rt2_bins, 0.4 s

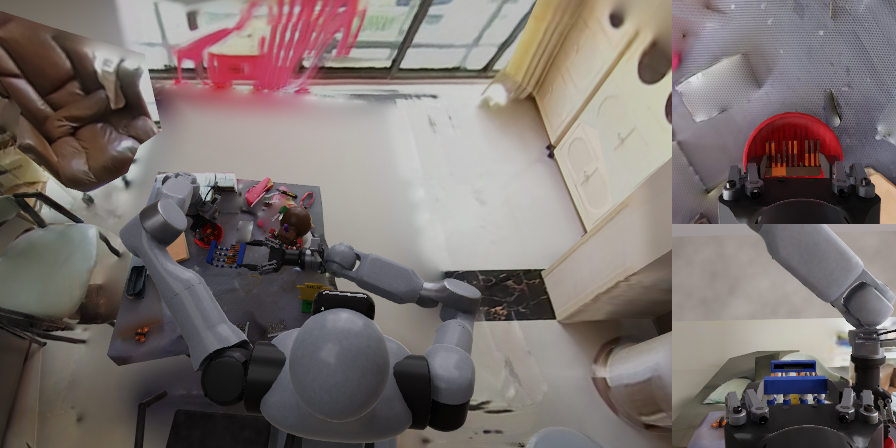R 378 308 240, 0 100 0, 100 0 0, 71. L 538 505 43, 0 0 -100, -91 42 0, 59. Camera -130 -1 1291, 52 3 -86, 8 -100 1

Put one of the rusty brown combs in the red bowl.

0 128 128 128 128 128 128 100 127 128 124 128 129 126 52
